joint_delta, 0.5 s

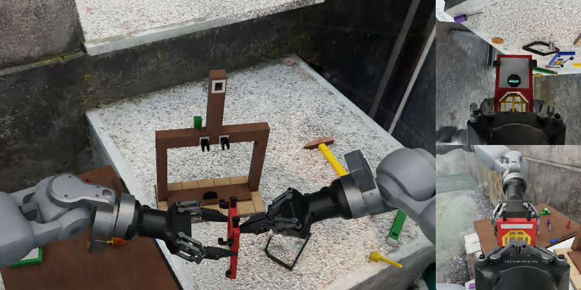R joints -143 -30 102 89 72 -5 -65, 480 -115 199, 0 90 -44, 100 0 0, 3. L joints 151 45 -99 -94 97 2 -37, 480 -100 176, 0 -95 -30, 100 0 0, 70. Camera 2 3 869, 71 -10 -69, -7 -100 7

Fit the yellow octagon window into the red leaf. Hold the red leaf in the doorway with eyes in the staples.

R459506506490538560502497 L500500500500500500500459
